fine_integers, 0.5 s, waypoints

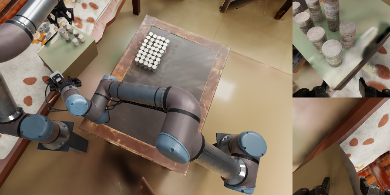R 253 427 116, 61 55 -57, -42 84 36, 59. L 555 473 131, -44 -13 -89, -27 96 0, 58. Camera -155 -18 1036, 35 2 -94, 8 -100 1
25347,42683,11642,-3118,22323,6611,5855,55505,47297,13093,3571,-26421,924,5840

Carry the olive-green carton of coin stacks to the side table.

14319,25181,14453,-3003,22267,6416,2136,43894,29883,14957,3509,-26371,1181,2132
